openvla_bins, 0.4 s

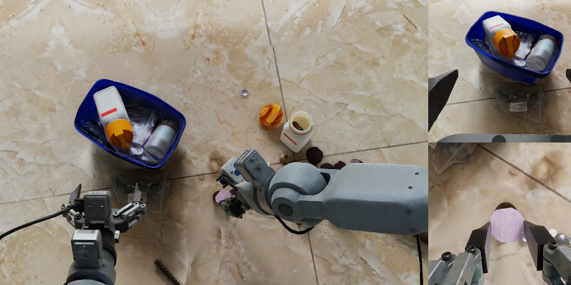R 25 116 1409, -39 12 92, 67 -65 36, 34. L -193 77 1255, -1 -60 80, 100 -1 0, 101. Camera 1436, 0 -29 -96

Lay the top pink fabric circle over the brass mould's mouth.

123 129 141 128 128 128 71 128 128 128 128 128 128 255
